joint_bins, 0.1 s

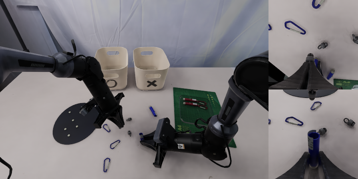R joints 28 122 -19 -41 -66 -3, 220 -40 24, 30 81 -50, 93 -35 -1, 12. L joints -26 112 -70 -34 64 -78, 255 51 87, -28 -41 -87, 92 -37 -12, 2. Camera -9 1 493, 74 -1 -68, -1 -100 0

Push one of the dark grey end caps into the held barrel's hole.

128 128 128 128 128 128 0 124 128 126 128 128 124 0
